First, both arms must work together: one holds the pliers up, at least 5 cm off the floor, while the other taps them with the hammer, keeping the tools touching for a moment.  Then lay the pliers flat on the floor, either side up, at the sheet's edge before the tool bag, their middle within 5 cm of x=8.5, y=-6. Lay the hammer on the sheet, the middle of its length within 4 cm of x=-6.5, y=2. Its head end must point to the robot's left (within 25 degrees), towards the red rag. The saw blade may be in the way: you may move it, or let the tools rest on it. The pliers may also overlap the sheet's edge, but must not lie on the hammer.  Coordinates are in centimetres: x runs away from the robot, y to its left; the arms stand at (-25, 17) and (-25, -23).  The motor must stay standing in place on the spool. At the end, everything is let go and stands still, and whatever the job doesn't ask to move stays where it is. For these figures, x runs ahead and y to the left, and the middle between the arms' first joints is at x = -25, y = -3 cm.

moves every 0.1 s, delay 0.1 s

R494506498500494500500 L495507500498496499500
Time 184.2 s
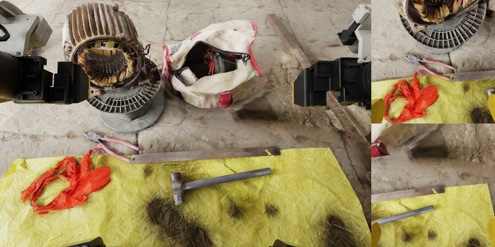C559 R561566307502590544600500496094 L437564309502588548600498500094

R488513496499489499500 L490513500496493497500
R479519493500482499495 L484522500493489496495
R472518492502476499495 L479527501491485495495
R468516493504473499494 L478529503490484494493
R467515494504471500500 L478529504491483494500
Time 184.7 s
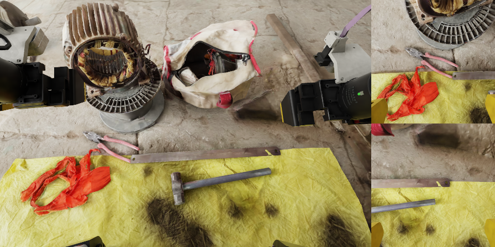C559 R556574303496592538599499511089 L433570309501591542599495510089

R467517495504471500495 L477528505491483494495
R467518494503471500500 L477528506491482494500
R466518494504471500495 L477527507491482494495
R466516493504471500500 L478528507490482493500
R466516493504471501495 L478528507490482493495
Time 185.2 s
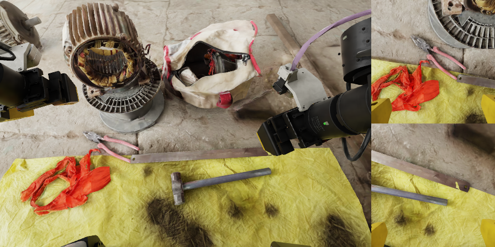C559 R545584299485593533590499544082 L424581312500595531595490530082

R466517493503471501500 L478528507490482494500
R466518492503471501495 L479526509490482494495
R466518491503472501500 L479524509491482495500
R467518491503472502495 L479522510491481495495
R467518491503472502500 L479522509491481495500
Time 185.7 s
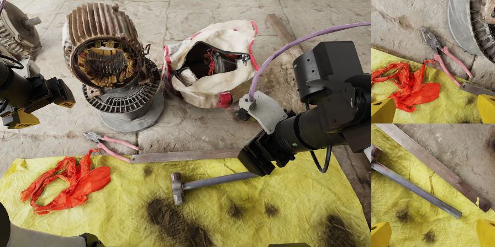C559 R533593295476594525569499572075 L416593316503598518585488550075

R467519492502472502495 L481523510491481495495
R467520491502472502500 L482525509490481495500
R468522492501472502495 L484526508490481494495
R469525492500472502500 L485526507489481494500
R469526492500472502495 L487527506489481494494
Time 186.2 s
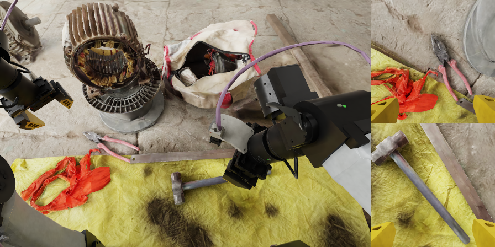C559 R523603290470594515541498591068 L409604321507599509572489568068

R469526491500472502500 L490528505489481494500
R470527492500472502495 L494530502488481494495
R473525493500474503500 L497528500489482494500
R480519495500480503500 L498521499491485495500
R483516495500483503500 L500517498492487495500
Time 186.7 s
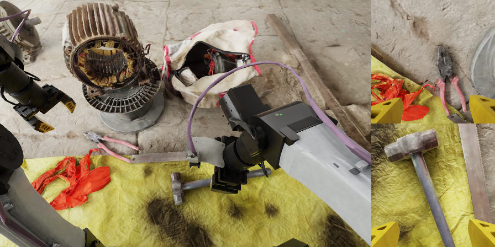C559 R514614287469595503510500600061 L406616325512599499557494582061

R484513495500484503500 L500514498493488496500
R485514494498485503500 L501514497493489496500
R487513494498487503500 L502513496494491496500
R489511494498489503500 L503511496494492496500
R491507493498492503500 L503508496495494496500
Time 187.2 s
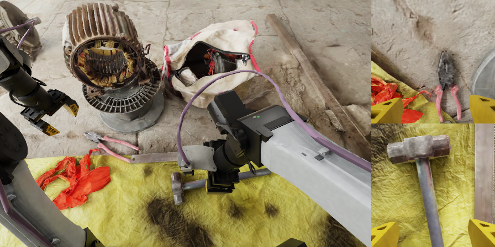C559 R510619287469595499494499600061 L405621326514599495547497588061

R492507493497492503495 L503508496495494496495
R492507492497492502495 L504508496495494496495
R491509491497491502500 L504509496495494496500
R492509491497492502500 L504509496495494495500
R494506492497494502500 L504507495495495496500
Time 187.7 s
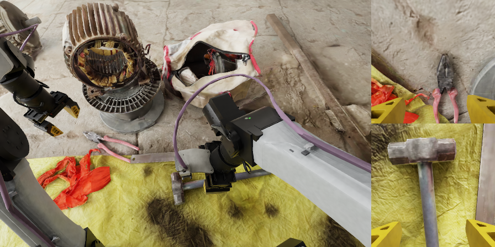C559 R508622287469595497486499599056 L406624326516599494543499590056

R495504493497496502500 L504504495496496496500
R495502493497497502500 L503502495496497497500
R495502492496497502500 L503501495496497497500
R495502492496498502500 L503501494496498497500
R496502492496498502500 L504501493496498497500
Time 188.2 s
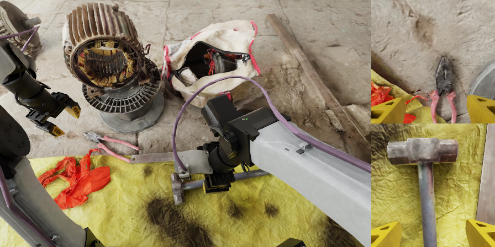C559 R508623287469595496483499599056 L406625326517598494541499591056

R496501493497498502500 L504500493497499497500
R498500494497499501500 L502500495498499498500
R499501495 L501500497
R500500497 L501501498
R501500498
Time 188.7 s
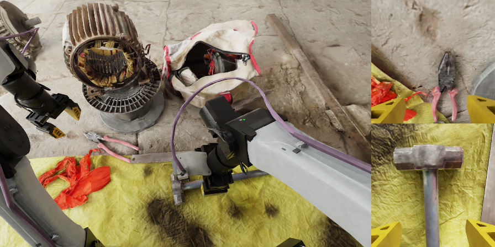C559 R506623286467594493481500598056 L407625325519598491539500592056

hold
hold
hold
hold
hold
R496510500501500500489 L505515501498501495491
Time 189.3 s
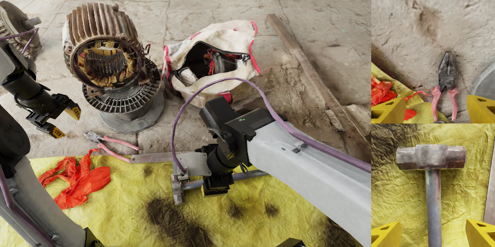C559 R507623285467594492481501598056 L407625325520598491539500592056

R492520499501500500489 L509529501495501490491
R492519500501500500493 L509528501496501491495
R493520504 L513527501496502490500
R494518509503502501500 L515519503499502491500
R495520508503501501500 L517518503499502491500
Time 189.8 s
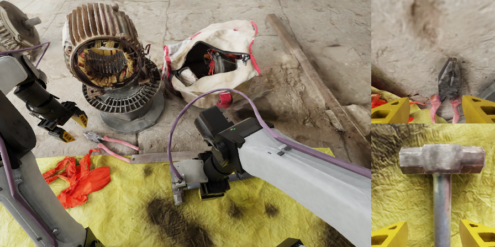C559 R505630283468594490479504598045 L410634324529594485539503592048

R496515507503501501500 L514516502499502492500
R497512507503501501500 L513515500499502494500
R497509508503501501500 L514512500500503496500
R497510507503501501500 L514511500500503497500
R498509505 L514510501501503498500
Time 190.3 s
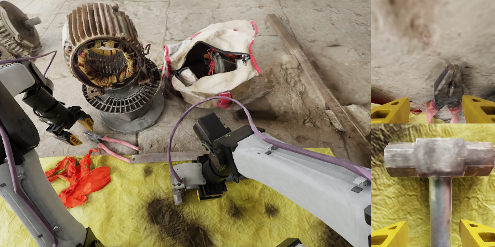C559 R505635283468594490479503598045 L413640324536592483538502592048

R498508505 L512509502501503499500
R498507505 L511509502
R498508505 L510507502
R498508504 L510507502
R499506504 L508504502
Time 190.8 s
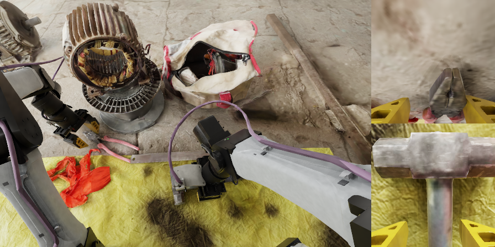C559 R505638283468594491479502598045 L417643323537591482540502592048

R498503505 L506502503
R499501505 L505502503
R499501504 L505502503
R499501504 L505502503
R499501504 L505502503
